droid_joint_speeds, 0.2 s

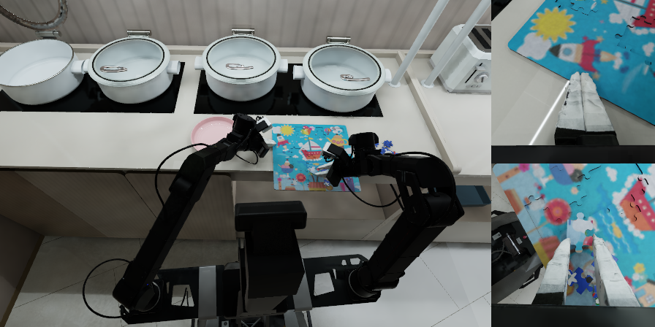R joints 0 101 -50 9 33 -46, 335 -238 48, 39 55 -74, 82 -57 1, 26. L joints -36 152 -119 -1 -26 17, 490 -101 15, 36 -79 -50, -91 -41 -1, 0. Camera -113 44 809, 54 -4 -84, -6 -100 0

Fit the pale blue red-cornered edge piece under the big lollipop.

[0.18, 0.33, -0.55, 0.84, 0.35, -1.06, 0.81, 0.00, 0.00, 0.00, 0.00, 0.00, 0.00, 1.00]
